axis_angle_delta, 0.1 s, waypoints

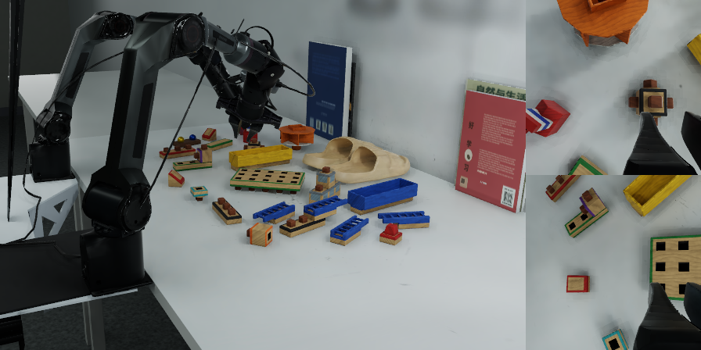R 358 -8 135, 11 59 -80, 79 -54 -30, 22. L 502 279 88, 44 -24 -86, -50 -86 -1, 29. Camera -200 -1169 451, 44 84 -30, 89 -46 1

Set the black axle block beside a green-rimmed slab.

right position: -2.3 2.5 1.7; rotation: 0.56 0.25 0.79 10.0; gripper: 2.1
left position: 0.0 -0.1 0.0; rotation: 0.02 -0.09 -1.00 0.3; gripper: 3.0
